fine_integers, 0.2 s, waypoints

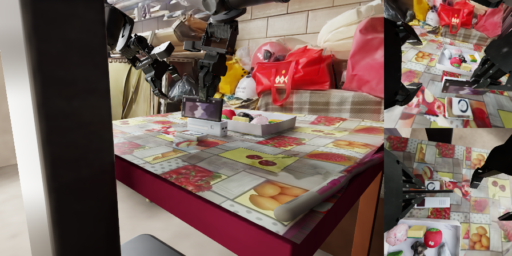R 274 -43 126, -13 16 -98, 99 -1 -14, 14. L 301 130 141, 68 -22 -70, -73 -15 -66, 96. Camera -368 -541 203, 74 64 -21, 66 -75 0
27445,-4275,12563,-20904,-20515,-305,1365,30119,12953,14061,-19164,17958,-9981,9615

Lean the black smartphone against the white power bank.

27542,-4125,12519,-20896,-20543,-383,12,30710,14560,14710,-19824,18018,-9783,9646
